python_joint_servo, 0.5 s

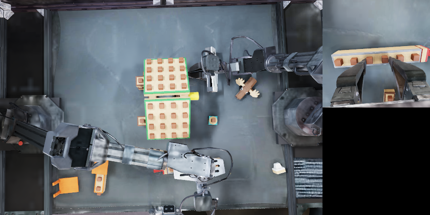R joints -40 22 49 131 48 -164, 168 -77 11, 0 87 -48, -100 0 0, 0. L joints -11 49 -42 -12 78 75, -158 -89 47, -21 -1 -98, -8 100 0, 45. Camera -8 15 856, 7 1 -100, -3 -100 -1
right.servo_j([-0.701, 0.376, 0.862, 2.293, 0.830, -2.859])
right.gripper.move(0.000)
left.servo_j([-0.196, 0.860, -0.725, -0.217, 1.369, 1.301])
left.gripper.move(0.045)

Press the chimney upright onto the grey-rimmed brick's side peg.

left.servo_j([-0.174, 0.796, -0.847, -0.247, 1.531, 1.298])
left.gripper.move(0.000)
